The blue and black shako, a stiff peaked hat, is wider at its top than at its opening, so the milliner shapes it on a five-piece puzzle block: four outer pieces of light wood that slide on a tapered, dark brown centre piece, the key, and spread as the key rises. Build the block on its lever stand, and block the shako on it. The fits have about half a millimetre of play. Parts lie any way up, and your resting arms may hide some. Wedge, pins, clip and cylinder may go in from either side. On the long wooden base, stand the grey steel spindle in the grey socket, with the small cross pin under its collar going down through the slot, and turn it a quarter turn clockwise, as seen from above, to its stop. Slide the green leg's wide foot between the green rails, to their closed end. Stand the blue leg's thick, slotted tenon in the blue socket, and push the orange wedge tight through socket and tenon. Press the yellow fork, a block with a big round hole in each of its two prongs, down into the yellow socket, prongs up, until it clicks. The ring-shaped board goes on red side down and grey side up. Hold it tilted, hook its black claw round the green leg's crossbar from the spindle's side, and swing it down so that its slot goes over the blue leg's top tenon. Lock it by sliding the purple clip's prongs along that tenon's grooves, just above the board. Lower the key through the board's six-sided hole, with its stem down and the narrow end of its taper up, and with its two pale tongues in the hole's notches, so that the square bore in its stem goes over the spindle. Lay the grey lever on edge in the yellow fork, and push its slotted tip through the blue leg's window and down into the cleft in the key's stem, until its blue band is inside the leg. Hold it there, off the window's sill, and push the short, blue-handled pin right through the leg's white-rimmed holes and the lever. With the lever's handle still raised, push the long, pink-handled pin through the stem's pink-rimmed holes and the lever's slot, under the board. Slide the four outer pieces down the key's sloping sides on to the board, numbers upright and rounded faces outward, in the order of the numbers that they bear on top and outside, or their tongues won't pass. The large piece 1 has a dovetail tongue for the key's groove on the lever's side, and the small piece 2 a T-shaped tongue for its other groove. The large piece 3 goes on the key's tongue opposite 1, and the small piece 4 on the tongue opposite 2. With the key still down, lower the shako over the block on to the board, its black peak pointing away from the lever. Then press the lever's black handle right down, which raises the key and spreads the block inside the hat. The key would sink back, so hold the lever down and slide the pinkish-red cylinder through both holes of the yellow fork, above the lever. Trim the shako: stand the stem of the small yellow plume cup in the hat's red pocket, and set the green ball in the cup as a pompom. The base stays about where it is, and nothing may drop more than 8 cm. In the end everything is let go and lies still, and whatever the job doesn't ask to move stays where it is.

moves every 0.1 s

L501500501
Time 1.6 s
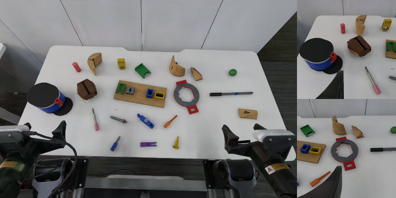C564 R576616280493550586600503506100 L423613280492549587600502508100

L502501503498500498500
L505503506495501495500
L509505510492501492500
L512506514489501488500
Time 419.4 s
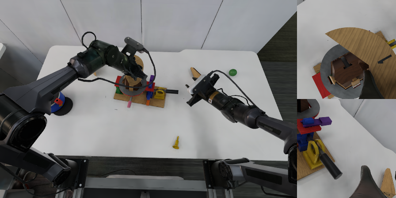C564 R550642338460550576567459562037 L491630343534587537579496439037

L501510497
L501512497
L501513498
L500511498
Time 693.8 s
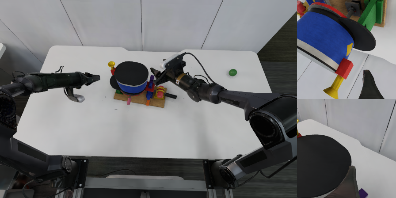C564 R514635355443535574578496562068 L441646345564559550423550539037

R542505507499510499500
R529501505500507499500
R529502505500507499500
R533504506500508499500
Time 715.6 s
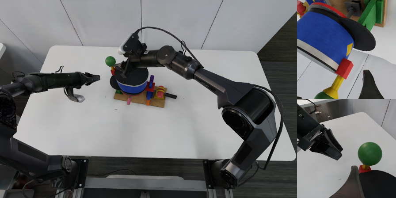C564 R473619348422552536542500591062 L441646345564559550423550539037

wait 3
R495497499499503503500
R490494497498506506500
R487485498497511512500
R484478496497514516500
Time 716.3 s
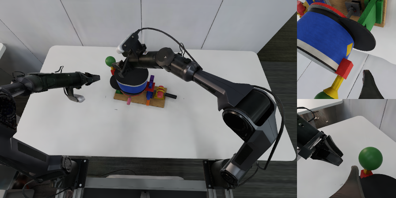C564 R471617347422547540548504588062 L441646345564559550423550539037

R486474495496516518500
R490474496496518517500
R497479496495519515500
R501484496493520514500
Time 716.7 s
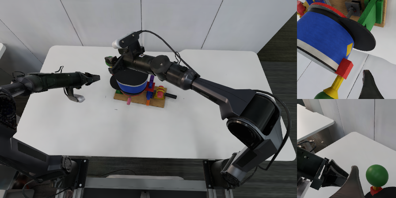C564 R468609346424536554562518576062 L441646345564559550423550539037

R505493495490521513500
R508500494489522511500
R511510491487522507500
R514517488487521504500
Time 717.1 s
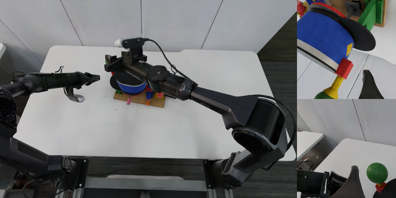C564 R470609344434534567575536556062 L441646345564559550423550539037

R518526485487520500460
R520532482489520497460
R521535480492519493460
R522536479496518490472
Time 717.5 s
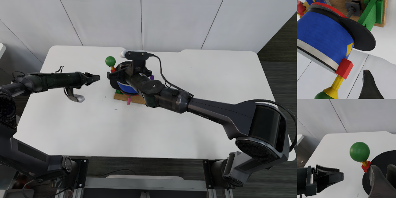C564 R477618338451545575586537534007 L441646345564559550423550539037

R519530482498515490486
R519531483500514490500
R520534482500514490500
R519537481500514490500
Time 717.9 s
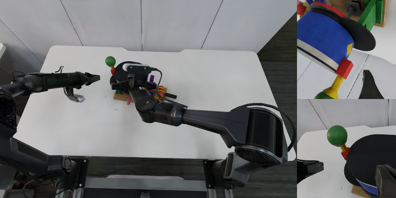C564 R483627332469549581594529519000 L441646345563559550423550539037

R518539481500513491500
R517540482501513492500
R518542482501513493500
R517543483501513494500
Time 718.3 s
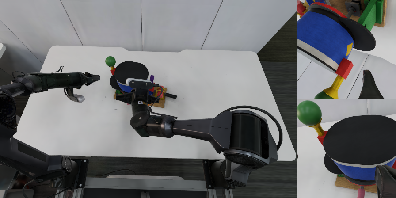C564 R489639326485551584598521505000 L441646345563559550423550539037

R516542484502512495500
R516542484502511496500
R512530489502508497500
R511530491502507498500
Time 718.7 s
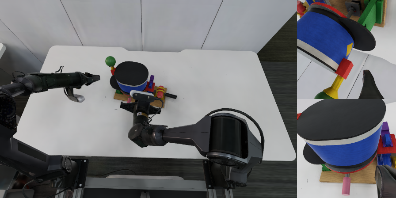C564 R494650322496551586598519493000 L441646345563559550423550539037

R512534491502508499500
R515541489502509499500
R511531491502506498500
R512531492501506499500
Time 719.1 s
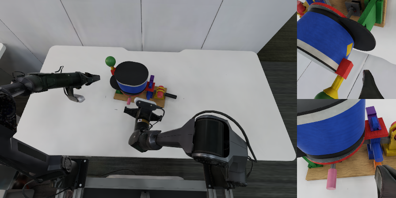C564 R498661320503551586597520484000 L441646345563559550423550539037

R513534493501507499500
R514535493501507500500
R511536495502504500500
R508533497502502501500
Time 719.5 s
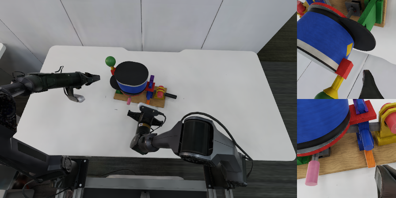C564 R501672318508552585595522477000 L441646345563559550423550539037

R504530499
R502521500
R500518501502497499500
R498516503502496499500
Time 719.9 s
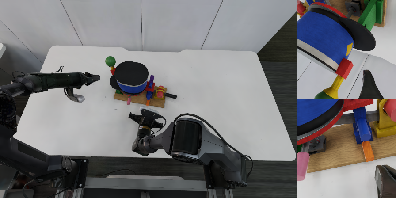C564 R502678318507551586594524478000 L441646345563559550423550539037

R498517503501495499500
R498516502501496499500
R500515502501496499500
R501512502501497499500
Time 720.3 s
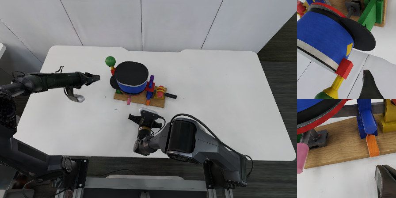C564 R500681319503550586595526481000 L441646345563559550423550539037

R500510503500497499500
R499510503500497499500
R498511504500496499500
R499509502500497499500
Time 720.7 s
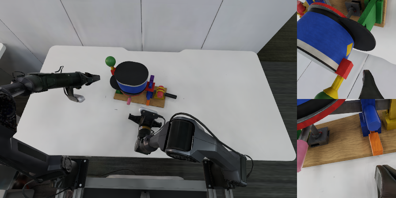C564 R499683320501551586595527483000 L441646345563559550423550539037

R500507501
R501505500
R502505500
R502505500
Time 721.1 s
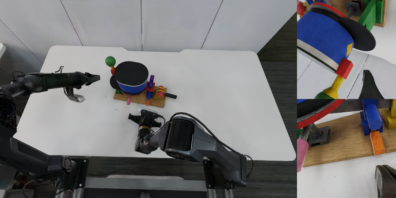C564 R499684320500551586595528483000 L441646345563559550423550539037

R502505500
R502504500
R502502500
hold
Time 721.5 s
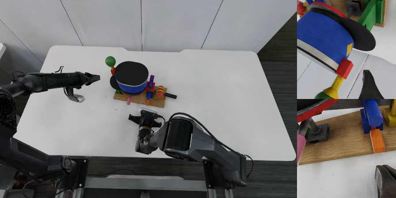C564 R499685320500551586595526485000 L441646345563559550423550539037

hold
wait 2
R502500507
R504501513
R503501512501500500500
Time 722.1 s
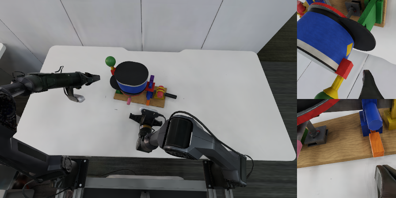C564 R501685322501551586595526484000 L441646345563559550423550539037

R502501511
R501501510
R500500508
R499500506
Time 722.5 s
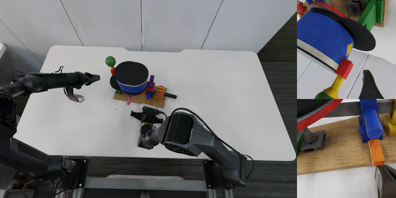C564 R502685325501550587595525485000 L441646345563559550423550539037

R499499506
R498499506
R498499506
R498498507
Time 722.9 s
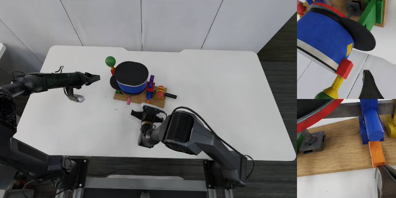C564 R502686326500550586596525485000 L441646345563559550423550539037

R499498509
R500497508
R500496508
R500496508
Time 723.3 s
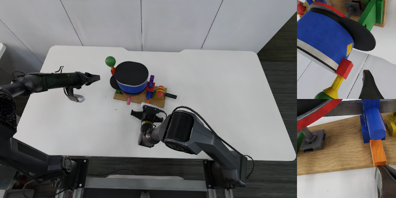C564 R501686327499551586596525486000 L441646345563559550423550539037

R500496508
R501496507
R501496507
R500495507
R501495507
R501495507
